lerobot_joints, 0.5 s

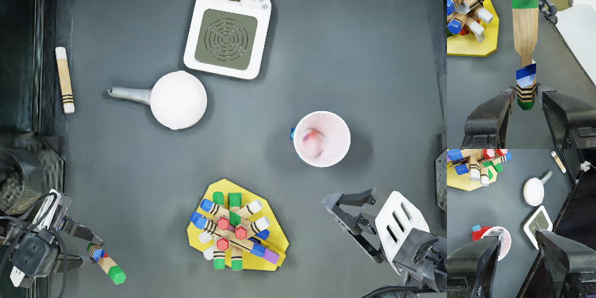R joints 22 -26 23 -31 61 -18, -35 -122 298, 23 64 -74, 59 51 63, 35. L joints -35 -53 72 19 22 -29, -119 260 140, -35 -69 -64, -91 40 8, 21. Camera 7 -5 863, 7 6 -100, 0 -100 -6
{"right_j1.pos": 21.6, "right_j2.pos": -25.5, "right_j3.pos": 22.8, "right_j4.pos": -30.5, "right_j5.pos": 61.2, "right_j6.pos": -17.6, "right_grip.pos": 56, "left_j1.pos": -35.5, "left_j2.pos": -53.3, "left_j3.pos": 72.0, "left_j4.pos": 19.2, "left_j5.pos": 21.9, "left_j6.pos": -29.5, "left_grip.pos": 34}

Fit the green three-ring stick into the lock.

{"right_j1.pos": 24.9, "right_j2.pos": -17.7, "right_j3.pos": 13.7, "right_j4.pos": -39.8, "right_j5.pos": 70.0, "right_j6.pos": -26.9, "right_grip.pos": 57, "left_j1.pos": -16.5, "left_j2.pos": -49.3, "left_j3.pos": 75.5, "left_j4.pos": 26.3, "left_j5.pos": -4.8, "left_j6.pos": -38.6, "left_grip.pos": 0}
